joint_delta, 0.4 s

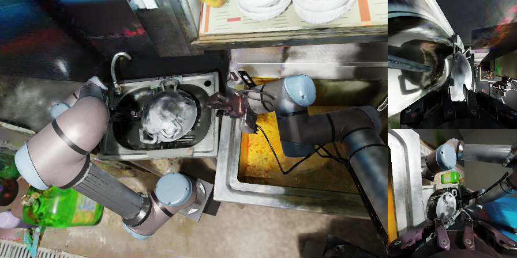R joints 121 -90 112 -137 -40 31, 275 256 240, -17 79 -59, -12 57 81, 49. L joints 154 -66 106 -69 -136 248, 211 606 43, 38 -86 -34, 14 -31 94, 42. Camera 0 1 1023, 23 33 -91, 41 -89 -22

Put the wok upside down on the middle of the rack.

R500500500500500500501 L503453494450541430500
